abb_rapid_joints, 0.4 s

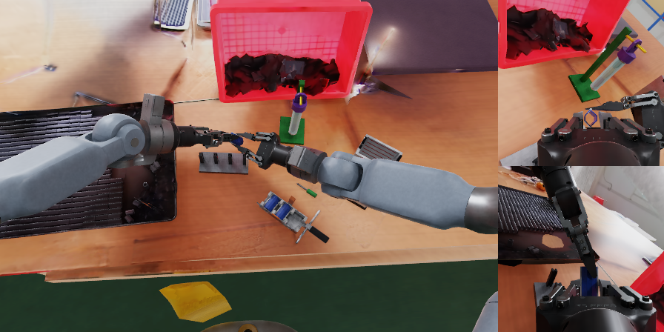R joints 26 47 -91 92 58 12 4, 599 1 125, 55 75 -38, 83 -41 38, 26. L joints -34 -48 88 -82 -118 21 16, 604 14 140, 31 -76 -57, -57 -63 53, 24. Camera 155 0 901, 43 -3 -90, -5 -100 1
T_ROB_R: MoveAbsJ [25.9,46.8,-90.8,91.8,58.0,12.4,4.1], vmax, fine, tool0;
T_ROB_R: g_MoveTo 26.1;
T_ROB_L: MoveAbsJ [-33.5,-48.2,88.2,-82.5,-118.5,20.5,16.5], vmax, fine, tool0;
T_ROB_L: g_MoveTo 23.6;

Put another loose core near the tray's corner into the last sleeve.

T_ROB_R: MoveAbsJ [25.9,46.8,-90.7,91.7,58.0,12.4,4.1], vmax, fine, tool0;
T_ROB_R: g_MoveTo 0.0;
T_ROB_L: MoveAbsJ [-36.2,-43.8,90.0,-83.0,-110.5,22.3,24.3], vmax, fine, tool0;
T_ROB_L: g_MoveTo 24.5;
